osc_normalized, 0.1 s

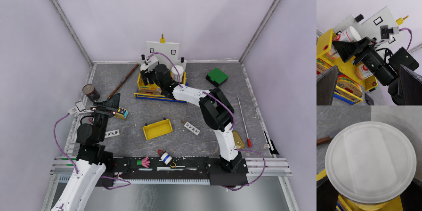R 490 111 174, 77 60 -20, 62 -79 2, 66. L 252 237 288, 97 -11 21, -24 -52 82, 72. Camera -108 16 857, 49 3 -87, 1 -100 -3

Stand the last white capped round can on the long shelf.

[-0.016, 0.000, 0.024, 0.004, -0.005, -0.003, -0.92, -0.001, -0.011, -0.006, 0.039, -0.008, -0.026, -1.00]
